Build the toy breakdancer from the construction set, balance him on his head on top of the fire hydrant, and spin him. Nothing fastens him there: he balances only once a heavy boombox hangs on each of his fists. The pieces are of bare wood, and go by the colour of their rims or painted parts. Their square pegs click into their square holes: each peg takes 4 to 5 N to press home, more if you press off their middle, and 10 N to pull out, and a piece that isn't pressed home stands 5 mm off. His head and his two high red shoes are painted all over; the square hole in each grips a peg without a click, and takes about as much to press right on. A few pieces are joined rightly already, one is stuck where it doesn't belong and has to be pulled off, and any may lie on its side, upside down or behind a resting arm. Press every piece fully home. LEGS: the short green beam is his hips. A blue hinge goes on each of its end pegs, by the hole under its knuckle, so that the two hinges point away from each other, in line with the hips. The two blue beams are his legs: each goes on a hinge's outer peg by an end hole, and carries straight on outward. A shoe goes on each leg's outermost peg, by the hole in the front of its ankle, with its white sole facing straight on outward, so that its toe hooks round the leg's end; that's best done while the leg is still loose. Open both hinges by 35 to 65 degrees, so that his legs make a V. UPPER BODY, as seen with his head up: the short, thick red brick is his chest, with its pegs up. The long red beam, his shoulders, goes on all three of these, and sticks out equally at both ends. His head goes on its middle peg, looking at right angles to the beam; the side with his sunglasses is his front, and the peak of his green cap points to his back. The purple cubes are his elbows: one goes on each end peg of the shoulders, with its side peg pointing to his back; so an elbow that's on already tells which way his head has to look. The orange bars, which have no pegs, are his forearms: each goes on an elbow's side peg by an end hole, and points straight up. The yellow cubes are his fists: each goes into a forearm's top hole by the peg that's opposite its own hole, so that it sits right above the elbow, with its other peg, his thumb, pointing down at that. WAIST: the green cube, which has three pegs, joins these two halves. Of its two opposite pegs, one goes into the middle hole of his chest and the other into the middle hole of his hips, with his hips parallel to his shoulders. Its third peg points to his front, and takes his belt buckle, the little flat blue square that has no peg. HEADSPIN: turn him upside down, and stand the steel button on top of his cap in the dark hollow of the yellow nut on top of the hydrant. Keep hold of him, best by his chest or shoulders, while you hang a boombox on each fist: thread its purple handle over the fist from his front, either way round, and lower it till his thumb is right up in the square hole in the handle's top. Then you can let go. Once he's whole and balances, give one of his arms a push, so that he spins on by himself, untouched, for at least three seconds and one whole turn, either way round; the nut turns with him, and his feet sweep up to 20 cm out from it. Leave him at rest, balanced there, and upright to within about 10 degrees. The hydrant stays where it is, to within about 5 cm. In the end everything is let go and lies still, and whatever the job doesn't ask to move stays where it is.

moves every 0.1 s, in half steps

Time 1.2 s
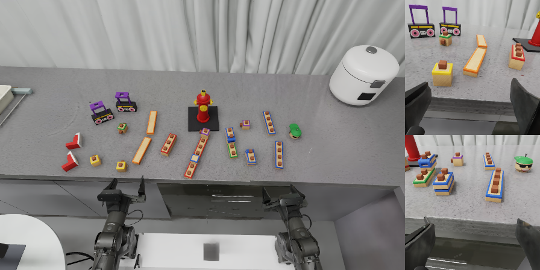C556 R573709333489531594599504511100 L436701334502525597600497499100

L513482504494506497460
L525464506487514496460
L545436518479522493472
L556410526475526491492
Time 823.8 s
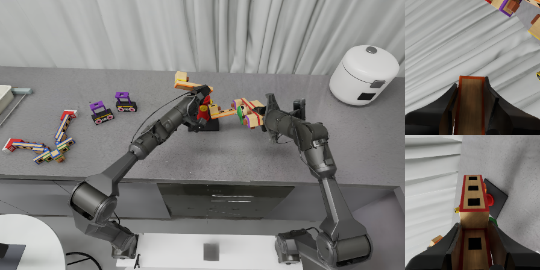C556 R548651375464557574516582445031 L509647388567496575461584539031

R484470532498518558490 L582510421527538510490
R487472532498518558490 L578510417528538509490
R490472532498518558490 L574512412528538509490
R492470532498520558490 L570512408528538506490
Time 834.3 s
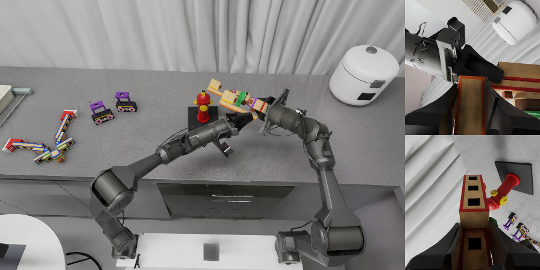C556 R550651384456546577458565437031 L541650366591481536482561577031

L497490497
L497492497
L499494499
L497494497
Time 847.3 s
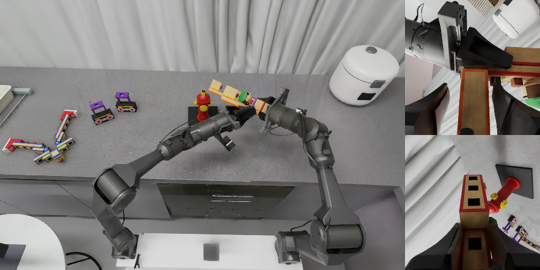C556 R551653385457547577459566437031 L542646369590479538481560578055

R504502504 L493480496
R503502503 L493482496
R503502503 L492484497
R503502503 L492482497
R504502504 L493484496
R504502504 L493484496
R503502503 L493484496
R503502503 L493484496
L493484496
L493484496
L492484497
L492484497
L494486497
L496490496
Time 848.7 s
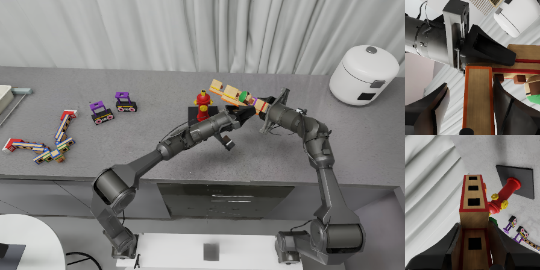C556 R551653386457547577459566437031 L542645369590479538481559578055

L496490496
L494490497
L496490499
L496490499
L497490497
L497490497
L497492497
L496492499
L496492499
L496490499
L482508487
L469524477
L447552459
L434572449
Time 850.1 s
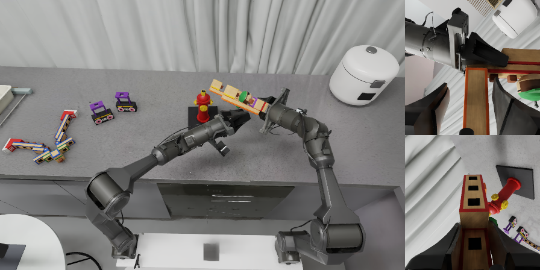C556 R551653386457547577459566437031 L536650365590479538481559578055

L416564473494496494500
L405546503488490487500
L403512543479482481500
L408492566475480477500
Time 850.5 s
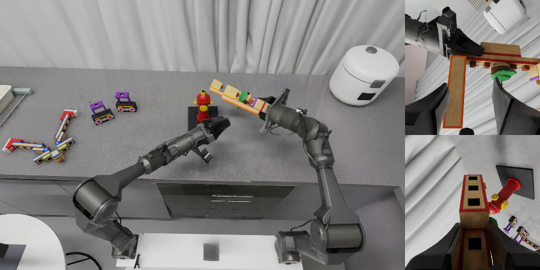C556 R551653386457547577459566437031 L521656367585477547478566572055

L411478580471480473500
L411474583469480471500
L408468580472480468500
L405464577474480467500
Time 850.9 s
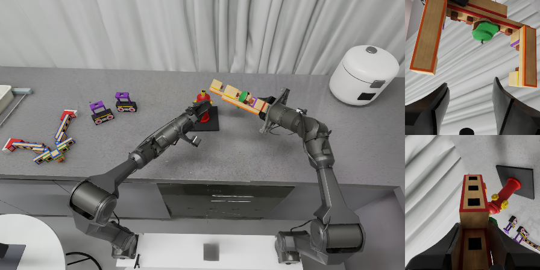C556 R551653386457547577459566437031 L506651380573473562480579558055

L401464573475480466500
L398466570474480464500
L396466565477482464500
L393466562478482463500
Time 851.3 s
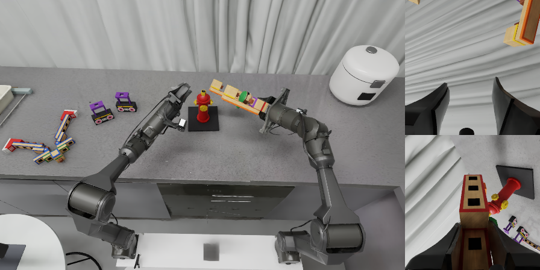C556 R551653386457547577459566437031 L489644392558469575489589545055

L389466555479482461500
L386466549481482460500
L383466543484484460500
L383464537487484460500
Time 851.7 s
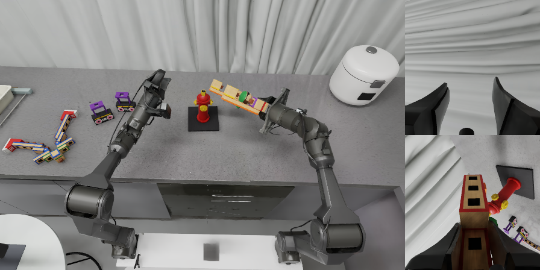C556 R551653386457547577459566437031 L470638400541466585503594535055

L382464530488484459500
L381464526489486457500
L379466519492486457500
L378466515495486457500
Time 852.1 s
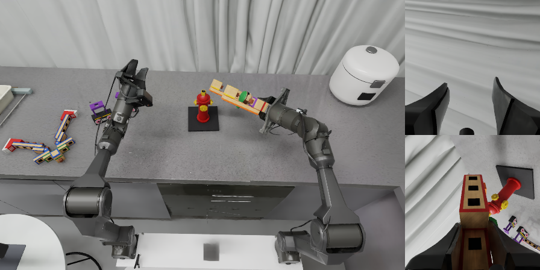C556 R551653386457547577459566437031 L450631405523463590522592532055

L378476509494484459500
L377484508491484459500
L380502508487482460500
L385514508484480463500
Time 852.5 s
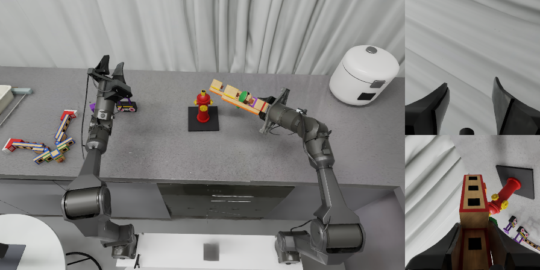C556 R551653386457547577459566437031 L429628406503465594539587531055

L392532507479480467500
L397544505478478468500
L404552501477478470500
L408556497478478471500
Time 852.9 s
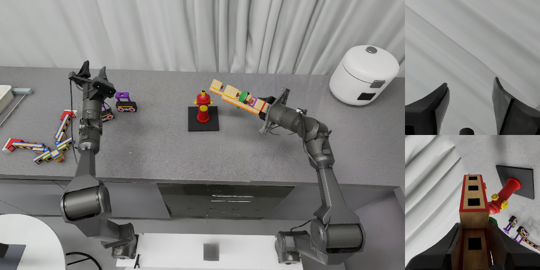C556 R551653386457547577459566437031 L411634407484479596551582527055

L441538496485486481500
L473520498492494491500
L496508501
hold
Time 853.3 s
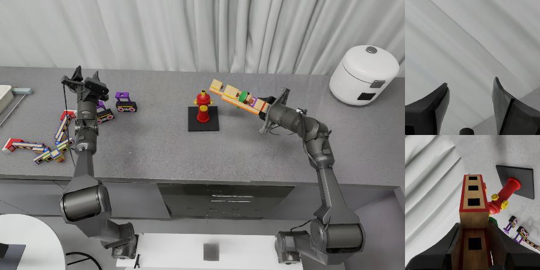C556 R551653386457547577459566437031 L405638406477486596555580525055

L504500501
L506498500
L507498502
L506498503501504504500
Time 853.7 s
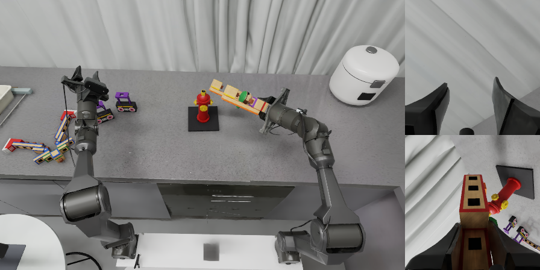C556 R551653386457547577459566437031 L405637406477486596556579525055

L506500503501504504500
L506498503501502504500
L507498502501502507500
L507498502501502507500
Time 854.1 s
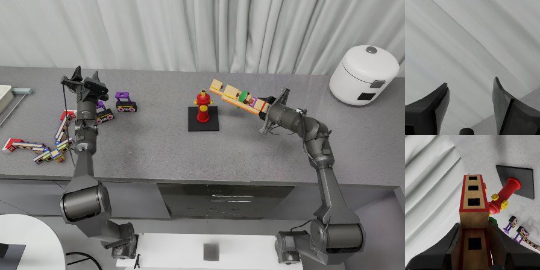C556 R551653386457547577459566437031 L405637406476486596556579525055

L506500503501502507500
L507498502501502507500
L507498502501502507500
L507500502501504507500
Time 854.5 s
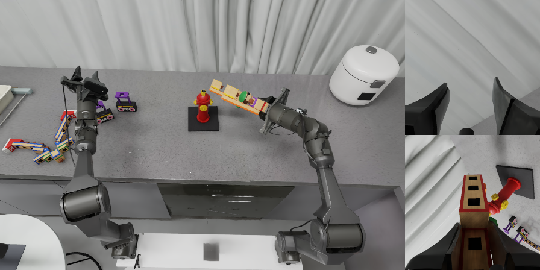C556 R551653386457547577459566437031 L405637406476486596556579525055

L506500503501504507500
L508500503501504507500
L508498503501502507500
L508498503501502507500
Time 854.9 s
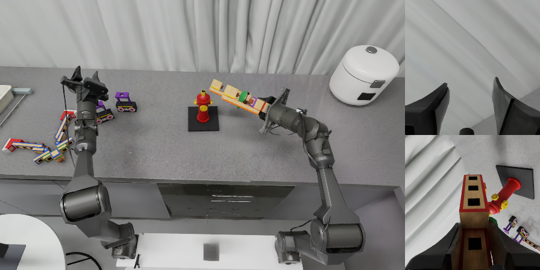C556 R551653386457547577459566437031 L405637406476486596556579525055

L507498502501502507500
L506500503501502507500
L507500502501504507500
L507500502501504507500
L508500503501504507500
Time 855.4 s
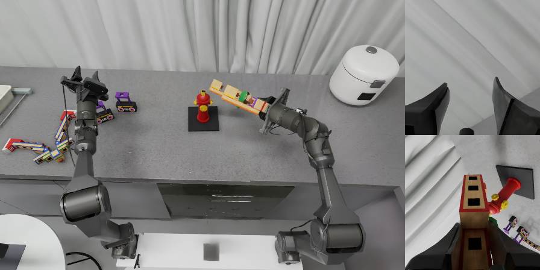C556 R551653386457547577459566437031 L405637406476486596557579525055

L508498503501504507500
L477518497494496497500
L448538489486486486500
L427556482479480478500
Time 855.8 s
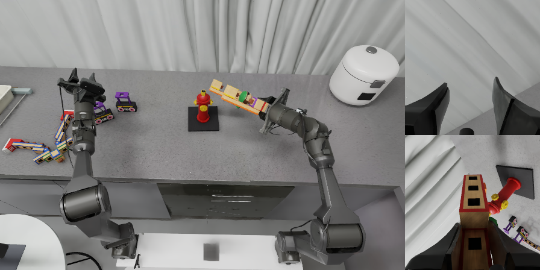C556 R551653386457547577459566437031 L400640405471491595559577525055

L420566477478478474500
L421568473479478470500
L424568467479478470500
L429570463481478469500
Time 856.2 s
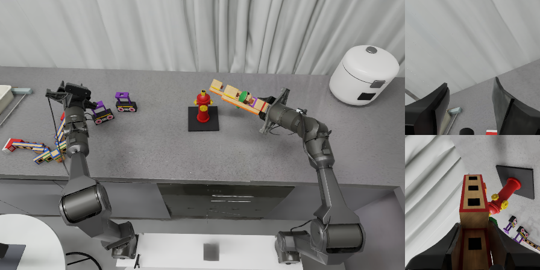C556 R551653386457547577459566437031 L386649400458509590570567526055

L431570461482478470500
L437568458481478471500
L440568455479478473500
L446568450481478471500
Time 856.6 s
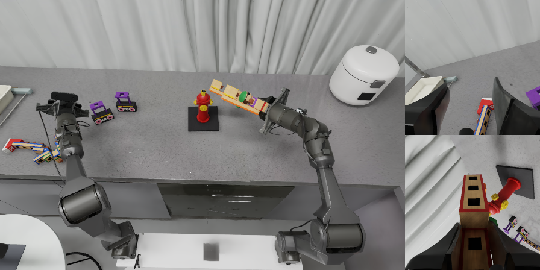C556 R551653386457547577459566437031 L375659393448527581578554532055

L447566448482478470500
L452566444484478471500
L456566443484480471500
L461566440484478471500
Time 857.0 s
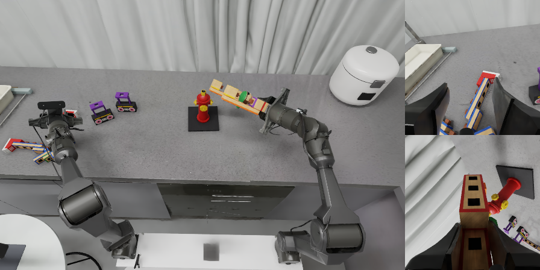C556 R551653386457547577459566437031 L368668384445544571583540540055

L464566437484478471500
L469566436484476469500
L472566433485476467500
L477566433485476467500
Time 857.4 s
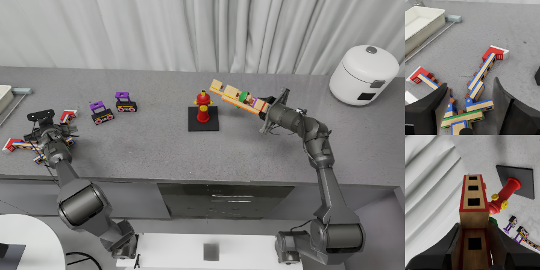C556 R551653386457547577459566437031 L363676374446559560583526549055

L481564432485476467500
L487564432485474464500
L491566431485474464500
L497560436486478469500
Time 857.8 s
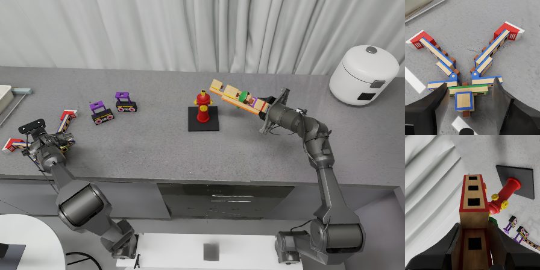C556 R551653386457547577459566437031 L361684365451571550579512560055

L500554445488480473500
L502546453488486479500
L502542459488488481500
L502536468489492486500
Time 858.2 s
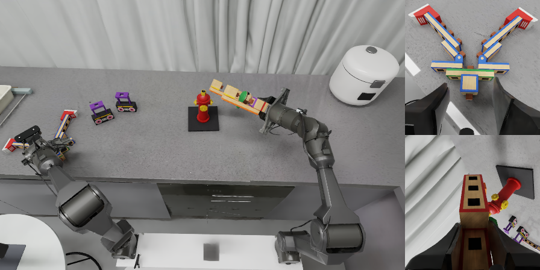C556 R551653386457547577459566437031 L361687359456578545574503567055

L501534472489494488500
L500530477489496491500
L500528480489498494500
L500526483490498496500
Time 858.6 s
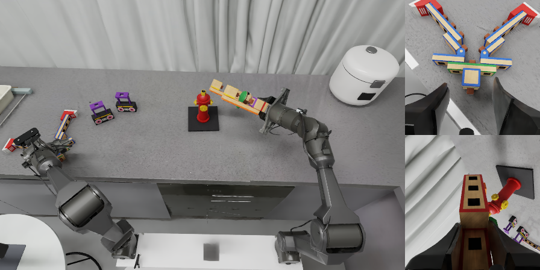C556 R551653386457547577459566437031 L361688357458580543573501569055

L497524486490500498500
L497524486490500498500
L497524486490500498500
L497524486490500498500
L497524486490500498500
L497524486490500498500
L497526486490500498500
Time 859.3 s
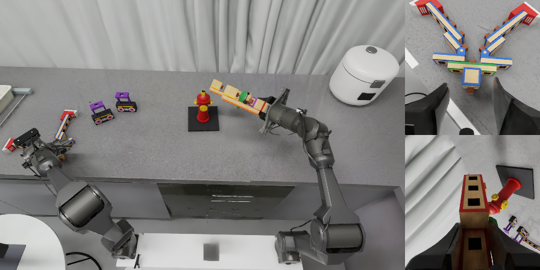C556 R551653386457547577459566437031 L361689357458580543572501569055

L499522487490500498500
L497518491493500498500
L496514493493500498500
L497514494493500498500
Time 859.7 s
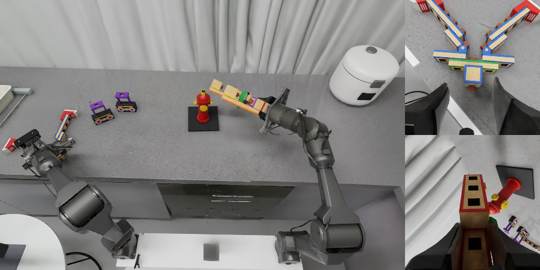C556 R551653386457547577459566437031 L361689356458581542572501569055

L497514494494502500500
L497512494494502500500
L497512494494502500500
L497512494
L496512496
L497512497494502500500
L499512496494502500500
L499512496
L499512499494502500500
L499512499494502500500
L499512496
L499512496494502500500
L499514496494502500500
L494524506492502497500
L490536513490504496500
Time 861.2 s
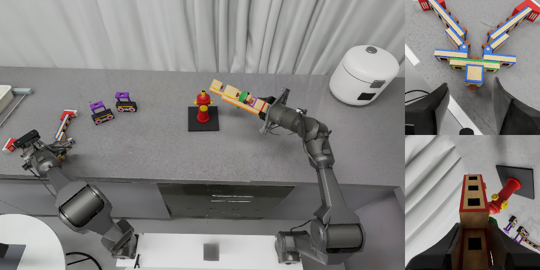C556 R551653386457547577459566437031 L361690356459581541572501570055

L485546520489504494500
L481548524489506494500
L483544528489506494500
L483540528490506496500
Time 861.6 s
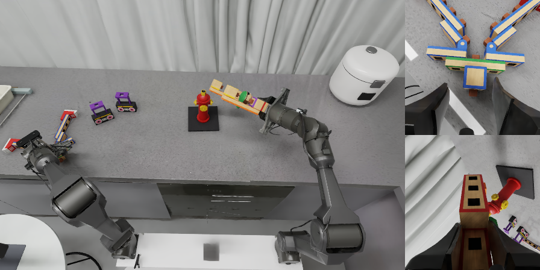C556 R551653386457547577459566437031 L358697359463585538572500569055

L490528521492506497500
L490526515493506498500
L491526514493504498500
L491528514493504498500
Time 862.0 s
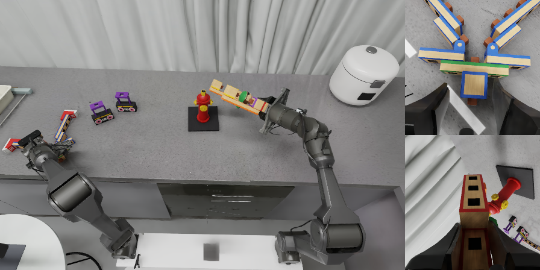C556 R551653386457547577459566437031 L357701361465587536573500569055

L493520513494504500500
L494516511494504500500
L493514510494504500500
L493516510494504500500
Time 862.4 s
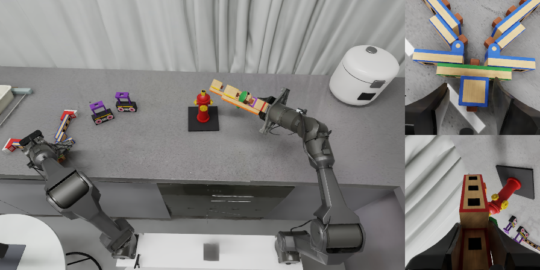C556 R551653386457547577459566437031 L355704363467587535573500569055

L494518508494504500500
L496518510493506498500
L497512508494506500500
L498508507496504501500
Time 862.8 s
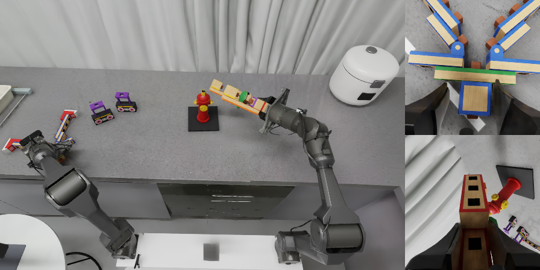C556 R551653386457547577459566437031 L354706364468588535573500569055

L503506503496504501500
L503504503
L503504503496504501500
L503504503496504501500
L503504503496504501500
L503504503496504501500
L503504503496504501500
L501504501
hold
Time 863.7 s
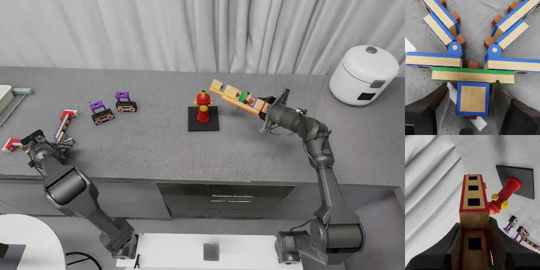C556 R551653386457547577459566437031 L355706364468588534574501568055

hold
hold
hold
L500500500500502500460
L500500500500502500460
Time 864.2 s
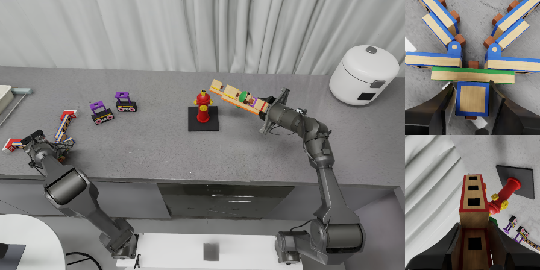C556 R551653386457547577459566437031 L355706364468588534574501567036

L500500500500500500460
L499500499500500500470
L500500500500500500470
L500500500500500500470
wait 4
L500500500500502500514
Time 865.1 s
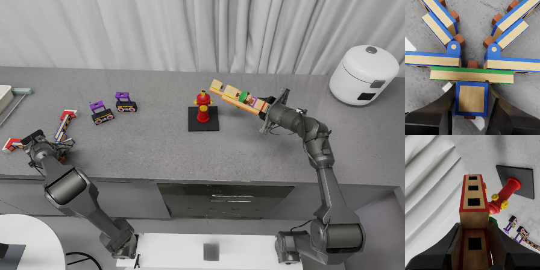C556 R551653386457547577459566437031 L355706364468588534574501567031

L500500500500502500514
L499500499500500500512
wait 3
L503496497
L503492494
L503488494501500501500
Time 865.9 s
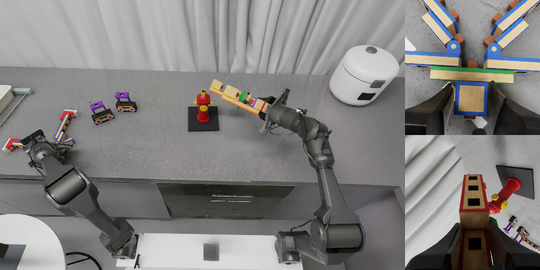C556 R551653386457547577459566437031 L355706364468589534574501567044

L504486493
L504486496
L504488496
L503492494
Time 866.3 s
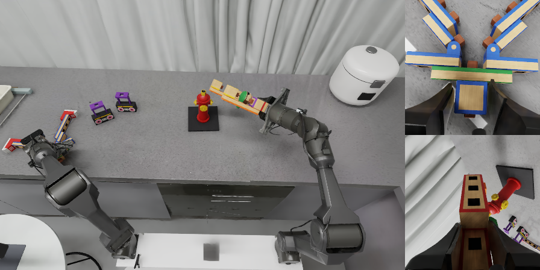C556 R551653386457547577459566437031 L355706364468588534574501567044

L503492494
L503492494
L503492494
L503492494
L504492496
L504494496
L503500497
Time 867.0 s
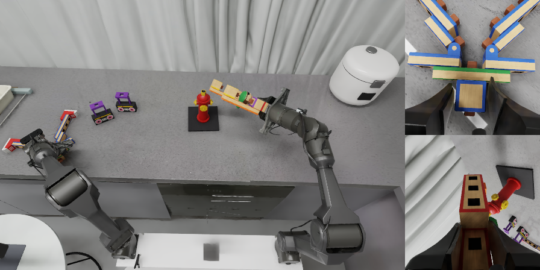C556 R551653386457547577459566437031 L355704364467588535574501567044

L503502497
L503502497
L503502497
L501502496
L501502496
L503502497
L503502497
L503502497
L503504497
L503504497
L503504497
hold
L501502499500500500460
L501502499500500500460
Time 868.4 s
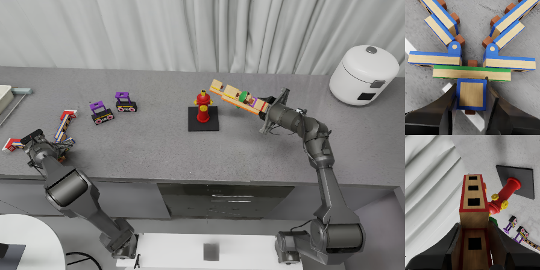C556 R551653386457547577459566437031 L355704364467588534574501567031

L500502500500500500470
L500502500500500500470
L501502499500500500470
L500500500
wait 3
R501490496503498494490 L500472500
R503480492507494490490 L500442500501500501490
R505464485515490480490 L515408524510502507490
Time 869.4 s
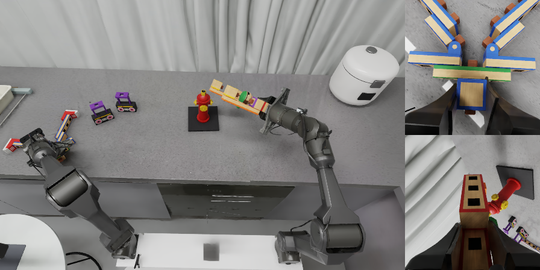C556 R552652386457547577461567437031 L356702363469589533575501566031

R506452477520486475490 L525380549519504517490
R505442470523486472490 L538370571528506523490
R505440468526484469490 L549372580534508523490
R505440468526484469490 L558378577535508522490
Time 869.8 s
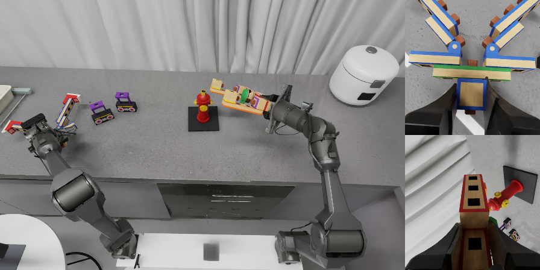C556 R552645382457543579475578443031 L364686372464583543577500563031

R506444469526486469490 L559378576536508520490
R505446468525486471490 L562372573539510521490
R503446466525486471490 L564366569543510519490
R503448466525486468490 L568364562545510518490
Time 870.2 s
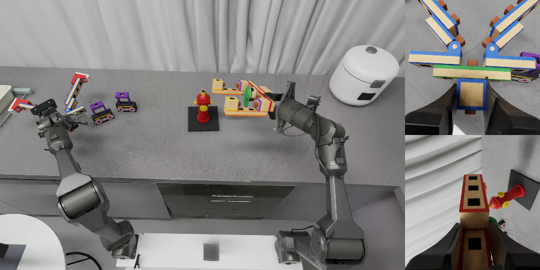C556 R553637378457540581492588452031 L377672381463574556581496558031

R503450466525486468490 L571362556546510516490
R503452466525488471490 L574362551546512514490
R503452466525488471490 L578360547548512512490
R501454469523488469490 L583362548549514511490
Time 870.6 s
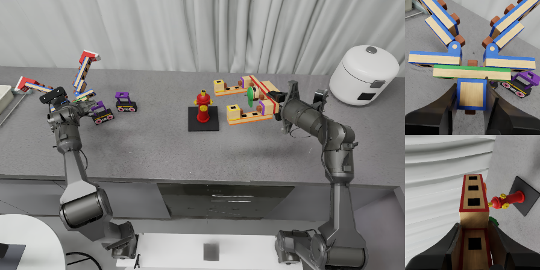C556 R554630373457537582510593464031 L391658387466563570585489552031

R498458472523488469490 L588366551552518511490
R495466477522486471490 L592374558552522511490
R495474483520486469490 L596380565552526511490
R493484493519486468490 L599392571549528511490
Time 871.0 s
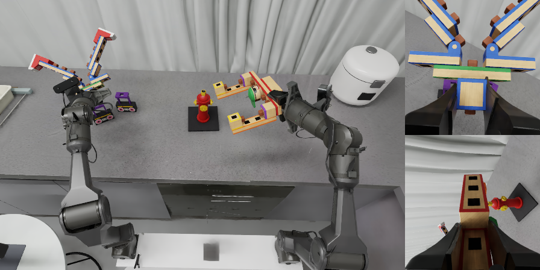C556 R553625369456535583527593476031 L407647394474549584591482538031

R487490498519486471490 L603400575549530511490
R484498504518484469490 L608410574549530511490
R481506510518482469490 L610420574548532509490
R481514515515482469490 L616424569547532505490
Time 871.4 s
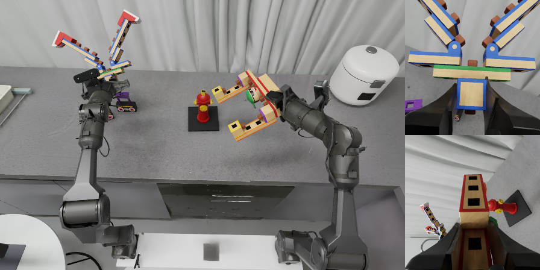C556 R552625368454534582545589488031 L424640404488533594596479519031

R480520519513482471490 L619428560547532505490
R478526524512482472490 L626426548547532502490
R478530526510482470490 L629424539547534502490
R477530528512482472490 L631424526547534499490
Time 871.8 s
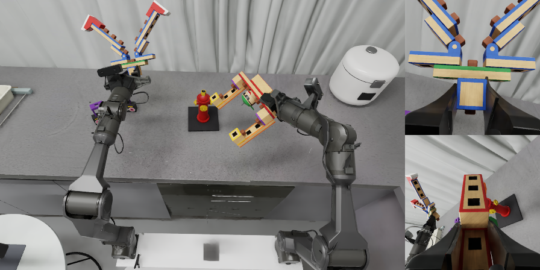C556 R549628370451537579560580499031 L444637411506520598598479499031

R477530525513480471490 L631424518547534497490
R478530524513480471490 L630422508547532494490
R477530522515480472490 L629422498545532492490
R474528519513480473490 L628422488545532490490
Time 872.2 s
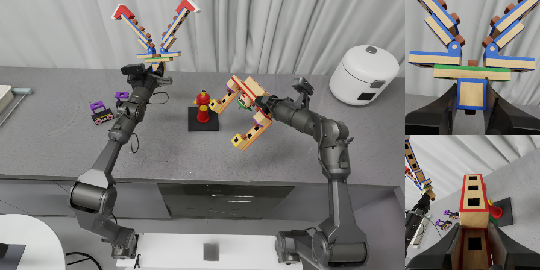C556 R546633372449540576572569513031 L465635413523507597595478479031

R473528521513480473490 L629422478547534488490
R473528518515480475490 L629422467546536487490
R473530518515480475490 L632422459544536485490
R473530515513480473490 L630424447543536484490
